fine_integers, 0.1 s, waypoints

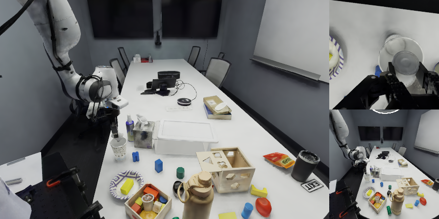R 447 193 170, -1 -1 -100, 49 87 -1, 36. Camera 153 -473 664, 62 64 -46, 71 -70 0
44679,19303,16969,-7855,-30330,142,3631

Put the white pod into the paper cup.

44788,19428,13622,-7845,-30388,0,19
